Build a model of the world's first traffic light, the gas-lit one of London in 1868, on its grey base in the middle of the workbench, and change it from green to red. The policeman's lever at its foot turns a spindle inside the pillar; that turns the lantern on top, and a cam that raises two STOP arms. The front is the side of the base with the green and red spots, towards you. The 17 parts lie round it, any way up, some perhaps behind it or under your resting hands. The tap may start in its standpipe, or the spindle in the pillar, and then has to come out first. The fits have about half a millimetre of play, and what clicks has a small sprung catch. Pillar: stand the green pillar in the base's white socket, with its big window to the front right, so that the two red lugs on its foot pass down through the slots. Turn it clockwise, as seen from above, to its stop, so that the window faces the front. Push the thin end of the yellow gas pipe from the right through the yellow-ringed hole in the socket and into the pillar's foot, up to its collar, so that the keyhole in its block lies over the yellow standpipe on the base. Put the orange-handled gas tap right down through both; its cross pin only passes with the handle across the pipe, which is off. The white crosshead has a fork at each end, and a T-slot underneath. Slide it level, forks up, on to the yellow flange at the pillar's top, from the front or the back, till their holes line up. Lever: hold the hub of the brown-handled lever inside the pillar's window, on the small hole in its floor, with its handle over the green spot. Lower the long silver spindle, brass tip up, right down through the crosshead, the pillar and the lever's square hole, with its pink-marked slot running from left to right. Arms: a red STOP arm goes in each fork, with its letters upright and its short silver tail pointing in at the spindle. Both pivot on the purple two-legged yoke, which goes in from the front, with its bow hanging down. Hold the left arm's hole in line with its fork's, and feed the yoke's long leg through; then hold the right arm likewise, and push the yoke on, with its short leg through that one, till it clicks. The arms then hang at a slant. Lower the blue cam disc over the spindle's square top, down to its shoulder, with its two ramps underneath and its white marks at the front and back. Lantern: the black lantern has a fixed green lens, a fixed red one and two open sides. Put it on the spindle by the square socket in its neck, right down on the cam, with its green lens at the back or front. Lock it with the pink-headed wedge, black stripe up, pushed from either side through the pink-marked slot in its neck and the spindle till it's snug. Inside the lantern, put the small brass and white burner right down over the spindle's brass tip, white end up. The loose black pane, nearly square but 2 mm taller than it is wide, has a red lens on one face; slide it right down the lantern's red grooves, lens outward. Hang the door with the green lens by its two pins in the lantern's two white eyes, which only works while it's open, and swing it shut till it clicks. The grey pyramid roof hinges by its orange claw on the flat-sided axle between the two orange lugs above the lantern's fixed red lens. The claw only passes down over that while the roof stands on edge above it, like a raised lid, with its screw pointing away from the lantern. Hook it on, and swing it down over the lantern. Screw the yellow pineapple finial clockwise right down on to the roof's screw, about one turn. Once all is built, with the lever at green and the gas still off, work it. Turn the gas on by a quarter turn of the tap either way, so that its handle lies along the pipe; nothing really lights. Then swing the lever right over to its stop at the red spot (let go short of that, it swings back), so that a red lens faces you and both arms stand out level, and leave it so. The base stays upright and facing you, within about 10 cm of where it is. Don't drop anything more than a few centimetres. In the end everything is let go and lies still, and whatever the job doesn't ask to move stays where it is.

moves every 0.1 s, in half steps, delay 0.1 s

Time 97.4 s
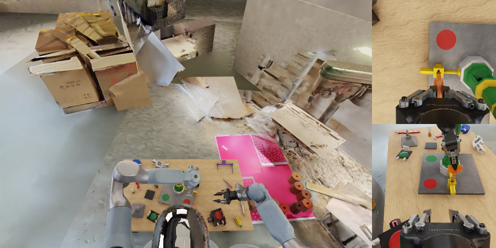C547 R552799366431571516521499598035e629733269 L517805387505597525402500520009e432696351

L498508498e498516498
L498510500e498518498
L502508498
L500508500
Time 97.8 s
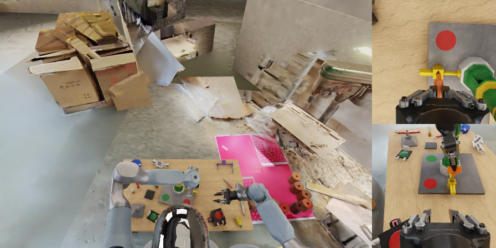C547 R552799366431571516521499598035e629733269 L517807387505597525402500520009e432698351

L500510500
L502514500
L500514500
L500514500
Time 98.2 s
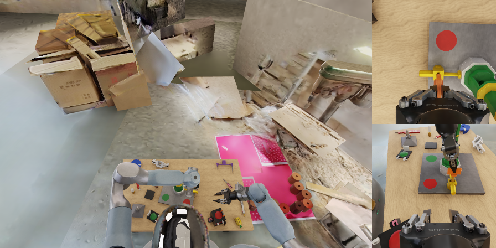C547 R552799366431571516521499598035e629733269 L517808387505597525402500520009e432699351

L500514500
L500516500
L500514500
L500514500
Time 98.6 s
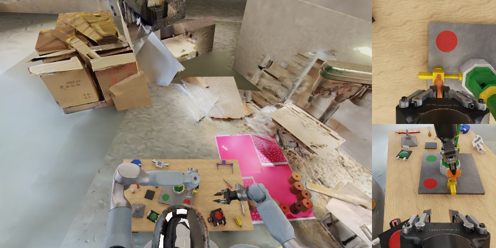C547 R552799366431571516521499598035e629733269 L517811387505597525402500520009e433701351

L500514500
L500514500
L500514500
L500514500
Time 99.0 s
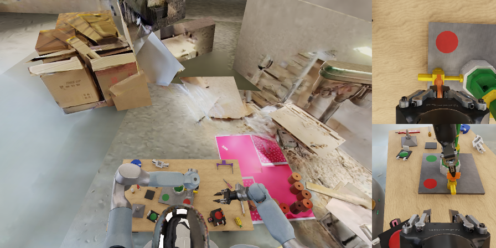C547 R552799366431571516521499598035e629733269 L517813387505597525402500520009e433702351

L500514500
L500514500
L500500500
L500500500
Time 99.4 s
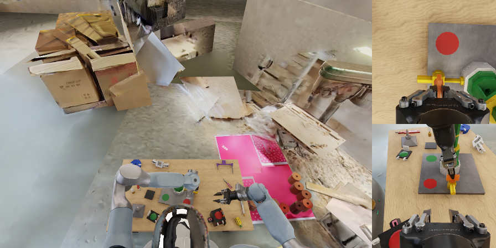C547 R552799366431571516521499598035e629733269 L517815387505597525402500520009e434703351

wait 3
L500502500500500500514
L500500500500500500510
L500500500500500500507
hold
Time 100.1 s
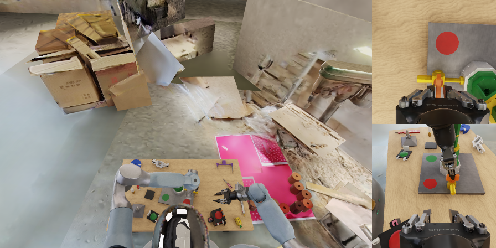C547 R552799366431571516521499598035e630732268 L516815387505597525402500520018e433703351

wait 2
R503472481504502512500 L499476494
R508444462510504525500 L498452486
R512440453512506526500 L490434477501496496526
R512442449511506527500 L482432464500492490526
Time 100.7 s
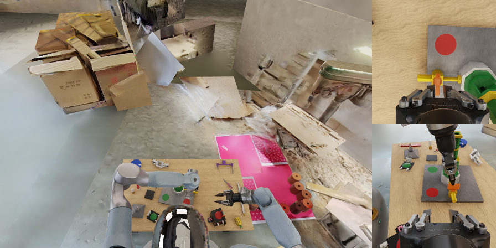C547 R553791362423561520523497597036e631728260 L515810385505597525402500519021e430700350

R512440449511506527500 L466432445499486484518
R512440451512508526500 L456430430500480478500
R510438450513506528500 L448436430502478475500
R510438452511506529500 L445442438502478473500
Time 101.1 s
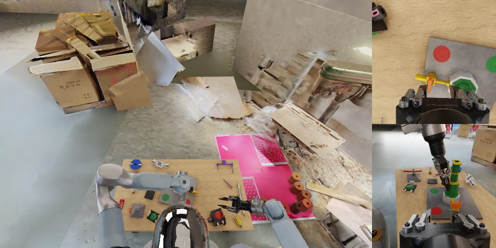C547 R555777352414542529529494596036e630724244 L507797375514595528401513506043e413695345

R511440458511508527500 L448460468502480473500
R511442458510506525500 L446478495502480475500e408492432
R507462470507504517500 L462492502499486484500e444492455
R503486491503502506500 L460504517500486486500
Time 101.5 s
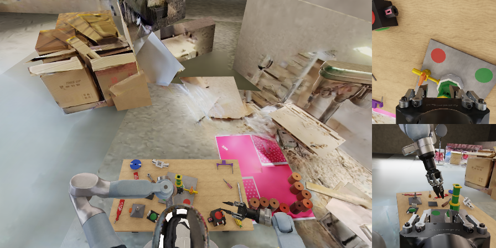C547 R557766343409523535534493594036e623727230 L496790371526591532405530491043e392694332

R498496498 L457510536501482482500
L451516535499482484500
Re509486503 L456520540500484486500
Re511484502 L455522548500484486500e475500470
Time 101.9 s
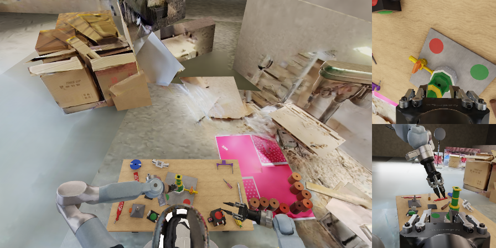C547 R557764343409521535534492594036e622727228 L489791377533587536411541481043e383695323

L450524553499482484500e477496473
L465516534501488492500
L463516535501488492500
L465518544500486486500
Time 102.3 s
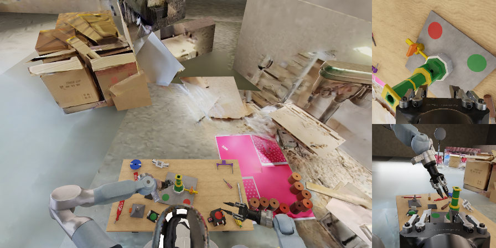C547 R558764343409521535534492594036e623725229 L481795386538584540418550473043e379695318

L446526556499482484500
Re509488503 L467516536500488490500e495492495
Re509486503 L465518534498488490500e498488500
L463516547502486486500
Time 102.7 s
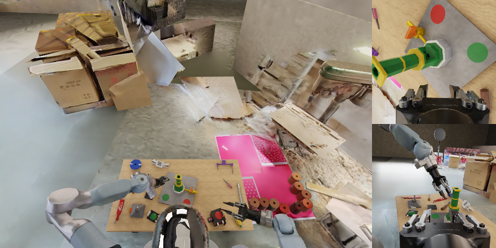C547 R557764343409521535534492594036e624724229 L475799394542580543426558465043e377697315

L447524558502482486500
L464520530499488492500
L467516536500488490500e503496506
L463516547501486484500e506496509
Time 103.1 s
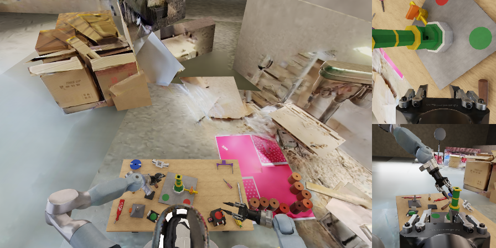C547 R557764343409521535534492594036e624724229 L468802403545575548436565459043e377698314

L446526556500482486500
L465516536499488492500
L469518534501490492500
L467516546502486486500
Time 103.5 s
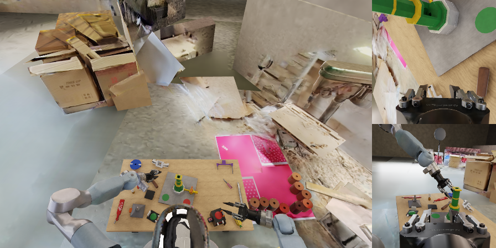C547 R557764343409521535534492594036e624724229 L460806411547571553446570453043e378698316

L452526553499482484500e516504522
Re507490503 L469516536500490490500e516492524
Re507490503 L465516536501490494500
L461516547502486486500
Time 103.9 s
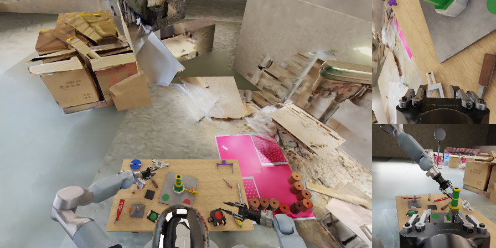C547 R557764343409521535534492594036e625723229 L453809420548566558458575449043e380700319

L456524550499484484500
L465518536500488490500e520502523
L475510531501490492500e521494527
L476512526499494494500
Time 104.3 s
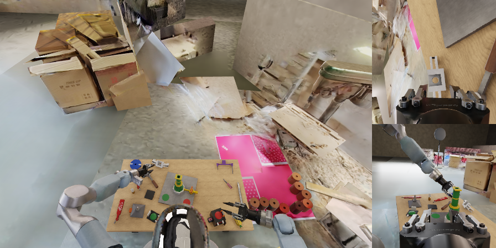C547 R557764343409521535534492594036e625722229 L447812428549561563471579446043e383703321

L474510527501492494500
L481510521501492494500
L488508516501496494500e517498519
L492504515501496496500e520492523
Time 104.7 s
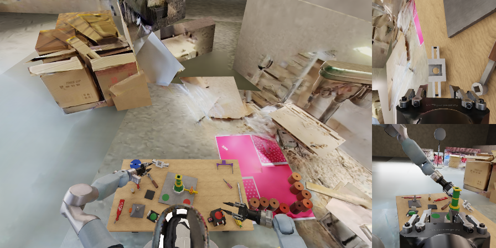C547 R557764343409521535534492594036e625722229 L443814432548558565477580445043e385705324

L490506512
L492502512500498498500
L493502509
L493504509499496496500e514496514
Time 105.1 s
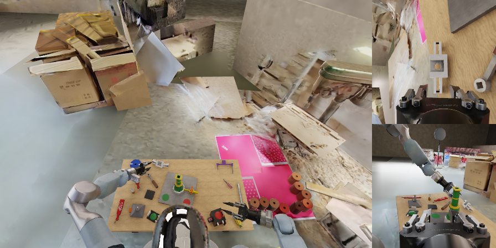C547 R557764343409521535534492594036e625722229 L441815435548558566479581445043e388704327

L496502511501496496500e517494517
L499502504
hold
L502496502
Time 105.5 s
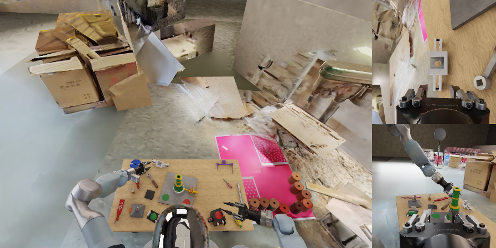C547 R557764343409521535534492594036e625722229 L440816436548557567482581445043e390704329

L502496502
hold
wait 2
L513512516
L521524529
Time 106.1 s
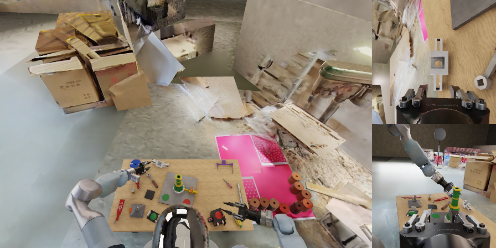C547 R557764343409521535534492594036e625722229 L440816437548556567482581445043e391704329

L521528531498500500500
L508520521e535512525
L507514519e532506523
L507514515
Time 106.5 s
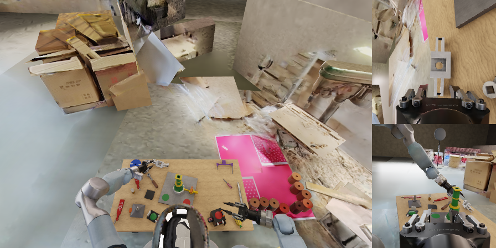C547 R557764343409521535534492594036e625722229 L444820442548557567482581444043e397708334

L507512515
L501512506
L503510506
L505508507e523500514
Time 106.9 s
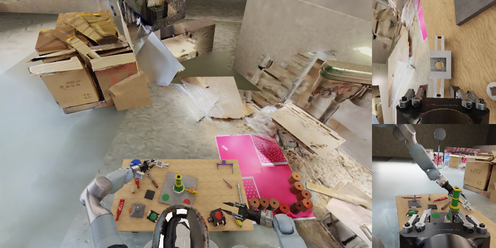C547 R557764343409521535534492594036e625722229 L445822444548557567482581444043e401710336

L507508507e525498518
L505508507
L502506510
L503506506
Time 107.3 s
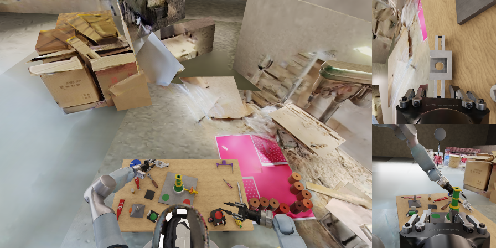C547 R557764343409521535534492594036e625722229 L446823446548557567482581444043e405710338

L502506500498500500464
L502502500500500498464e509498505
L502500502500500498475
L500502500500500502488
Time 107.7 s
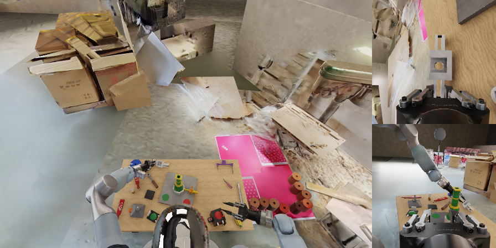C547 R557764343409521535534492594036e625722229 L447824446548557567483581444020e406711339

L500500500500500502487
L500500500500500500487
hold
hold
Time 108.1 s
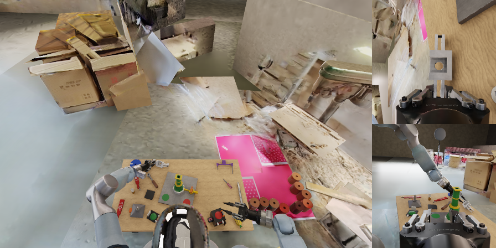C547 R557764343409521535534492594036e625722230 L446824446548557567482581444021e406709339

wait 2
L502476498
L503450495
R483492505509496494506 L511436482501500494490
R463482508518492487506 L523440466502500489490
R453474510520490487500 L527448455502500489490
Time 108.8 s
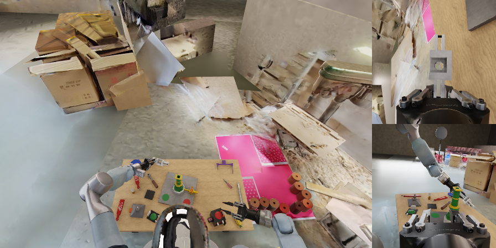C547 R555764343409523535533488594038e625723230 L448815444549555568485582445021e401702338

R455472512518488489500 L529448455502500488490
R459474511518488487500 L531448452502500486490
R459474509520490487500 L530450450502500488490
R471480507513494492500 L523466466501500492490
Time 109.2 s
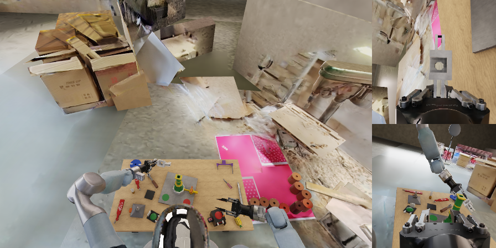C547 R547760345409528531523472593041e627723234 L453805435553550569492584446021e394694333

R471482507513494492500 L523464466502500489490
R463482510516492489500 L524454460504498487490
R455476510518490489500 L526448451502498488490
R470482505513492492500 L523464466501500492490
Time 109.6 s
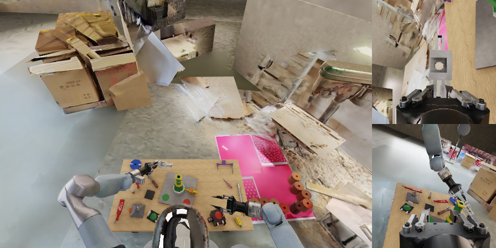C547 R540756347410531530516461591041e629723237 L457797427556544570499585447021e388690328

R472482505513492492500 L523464466503500491490
R467482510516492487500 L524454460502500489490
R459476511518490487500 L528448451502500486490
R471482507511492492500 L521462468503500491490
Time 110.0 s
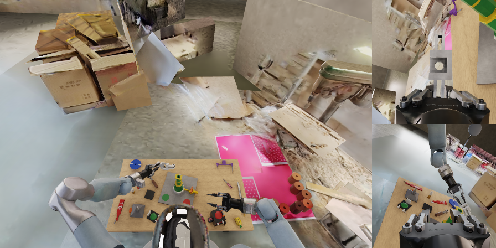C547 R534753349411535528508451587041e631722242 L461788419558539571505585448021e383686323

R473482509511494492500 L521466466503500491490
R468478513516492489500 L524454460502498489490
R462472513520490487500 L528450451502498488490
R475482508512494490500 L523462466502500489490
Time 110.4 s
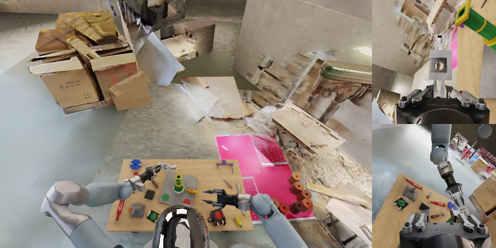C547 R528749351412539527499442581041e634719249 L466780412560534572512586450021e379684318

R475480508513492492500 L521464466502500489490
R472476517516490489500 L524454460502500489490
R467470520518490487500 L530448450502500488490
R478480512512494490500e508482537 L521462466502500489490
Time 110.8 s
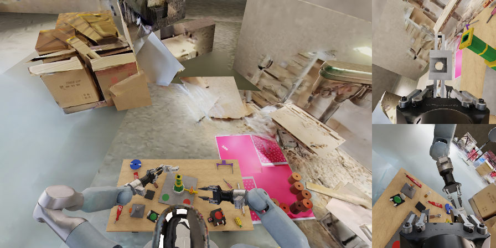C547 R522745354414543526490434575041e637714258 L470772404562528573518585451021e376683313

R480478512513494492500e506486537 L521464466502500489490
R477472520516492489500 L524454460504498489490
R474466525518490487500 L530448450504498487490
R481476517513494492500 L522464464501500492490
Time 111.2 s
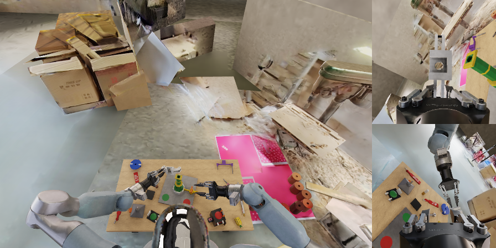C547 R517740357416547526481428567041e638711267 L474764397563522574525585453021e373683308

R481472519513494492500 L521464466501500492490
R480470524516490487500 L522454460502500488490
R479460530518490489500 L529450453504500487490
R486470525513494492500 L521462466503500491490
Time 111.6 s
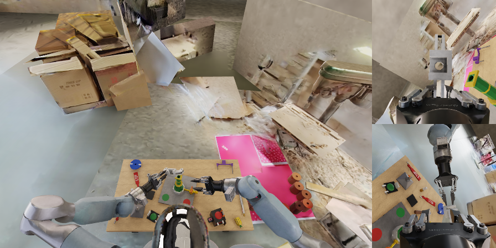C547 R513735361418551526471424558041e636718277 L479756389565516575532583454021e370683303

R489476520511496494500 L517468471501500492490e490508477
R489480520511496494500 L514470475503498491490e490510477
R491482518509496494500 L516474475501500494490
R492484515507498495500 L513478480501500496490
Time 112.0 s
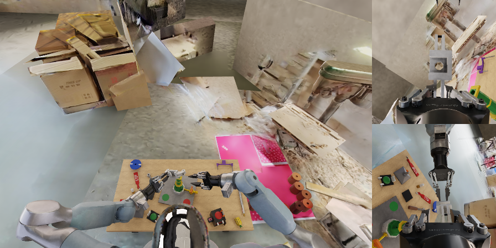C547 R511730365420553527465421550041e633722286 L482750384565512575537582455021e368684299

R494488513505498495500 L510480484501500496490
R493490509 L508482487
R497492509504498497500 L506486489501500496490
R497492509 L507486491
